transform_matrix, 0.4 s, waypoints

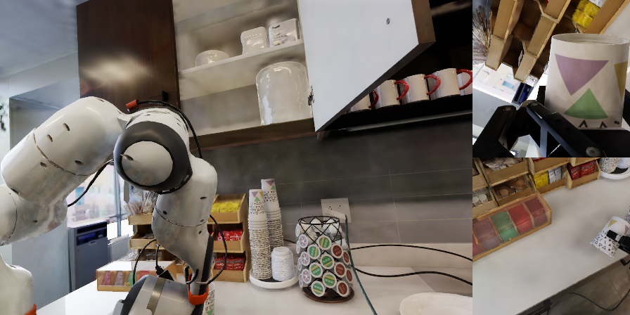R 390 187 109, 59 81 -3, 34 -28 -90, 73. Camera 12 -614 469, 71 69 8, 70 -71 -10
matrix: 0.732 0.336 0.592 0.390 -0.523 -0.278 0.805 0.187 0.436 -0.900 -0.028 0.109; gripper: 0.073

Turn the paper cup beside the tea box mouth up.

matrix: 0.772 -0.240 0.589 0.390 -0.575 0.134 0.807 0.190 -0.272 -0.962 -0.034 0.101; gripper: 0.072
